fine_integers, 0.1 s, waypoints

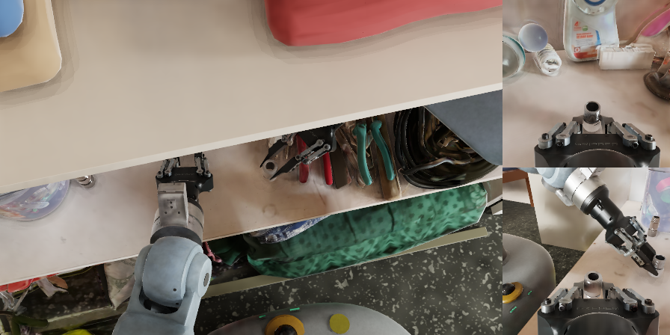R 397 -35 61, -36 79 -50, 91 41 0, 26. L 482 91 26, 80 -16 -58, -20 -98 1, 26. Camera 136 55 1003, 28 -6 -96, -22 -98 0
39651,-3476,6074,-11752,-18206,-6828,2630,48173,9085,2622,26944,-2652,13953,2650

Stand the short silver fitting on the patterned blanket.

39607,-3454,6042,-11746,-18152,-6869,0,48596,8489,1962,26961,-2716,13939,0
